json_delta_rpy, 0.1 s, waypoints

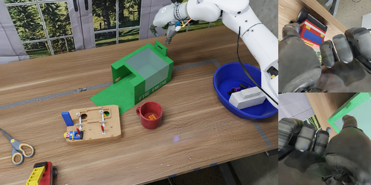R 747 -242 220, 21 -24 -95, -91 -41 -10, 40, tips -60 -137 234, -56 -186 236, -23 -142 136, -2 -144 133, 17 -151 126. L 311 301 42, 52 -17 -84, 17 98 -10, 52, tips -83 133 221, -85 198 222, -45 148 126, -24 150 123, -4 157 116. Camera 39 67 852, 59 -17 -79, -28 -96 0

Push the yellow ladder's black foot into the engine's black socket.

{"right": {"position": {"x": 0.4, "y": 0.4, "z": 1.0}, "rotation": {"roll": 0.0, "pitch": -0.1, "yaw": 0.2}, "grip": 0.45, "thumb": {"thumb_x": 0.4, "thumb_y": -0.8, "thumb_z": -0.1}, "index": {"index_x": 0.2, "index_y": 0.7, "index_z": -0.1}, "middle": {"middle_x": 0.0, "middle_y": 0.0, "middle_z": -0.1}}, "left": {"position": {"x": -0.1, "y": 0.8, "z": -0.2}, "rotation": {"roll": 0.1, "pitch": 0.1, "yaw": -0.1}, "grip": 0.13, "thumb": {"thumb_x": -0.1, "thumb_y": -0.7, "thumb_z": 0.0}, "index": {"index_x": 0.1, "index_y": -0.2, "index_z": 0.0}, "ring": {"ring_x": -0.1, "ring_y": 0.1, "ring_z": -0.2}}}
